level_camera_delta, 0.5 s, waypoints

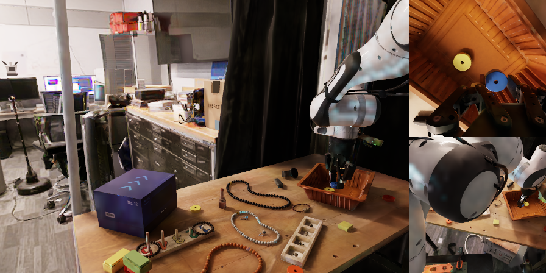R 445 400 863, -1 100 1, 13 1 -99, 36. Camera 466, -1 25 97, 100 3 0

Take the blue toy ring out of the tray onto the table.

R562464438498512498464
